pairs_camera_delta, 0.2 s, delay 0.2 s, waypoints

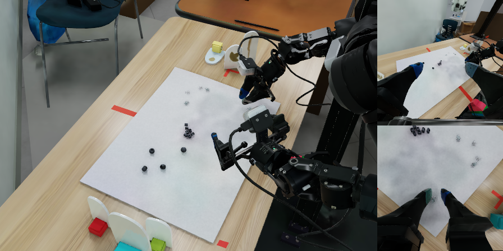R 159 -76 1204, -60 65 47, -25 -70 67, 18. L 98 1 891, -50 -48 72, 85 -43 30, 95. Camera 870, 0 -69 -73

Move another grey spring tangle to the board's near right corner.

R: position x=-136 y=-22 z=+5 rotation rx=-0.2 ry=+8.8 rz=+11.6 grip=+9
